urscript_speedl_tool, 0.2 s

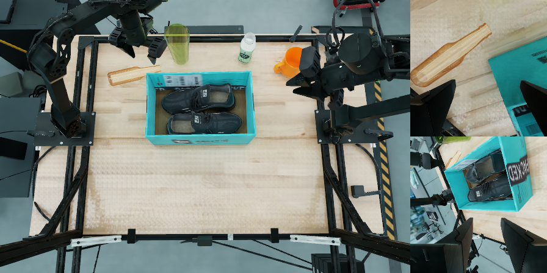R 220 642 272, -70 72 7, 67 68 -31, 31. L -210 830 455, 4 97 -25, 93 -13 -36, 75. Camera 981, 0 98 22, 100 0 0

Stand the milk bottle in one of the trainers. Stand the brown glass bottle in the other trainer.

speedl(in_tool([0.000, 0.000, 0.000, 0.00, 0.00, 0.00]), a=5) # right
rq_move(153) # right
speedl(in_tool([0.014, -0.037, 0.020, 0.07, -0.07, 0.38]), a=5) # left
rq_move(13) # left
